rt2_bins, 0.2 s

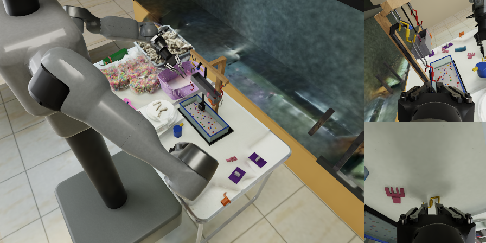R 348 -124 9, 30 57 -77, -89 46 0, 19. L 548 120 202, 20 -87 -46, -90 3 -43, 14. Camera -15 -706 1059, 35 53 -77, 83 -55 0

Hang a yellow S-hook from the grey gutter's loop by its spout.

0 128 129 128 127 128 129 255 128 128 128 128 128 128 216
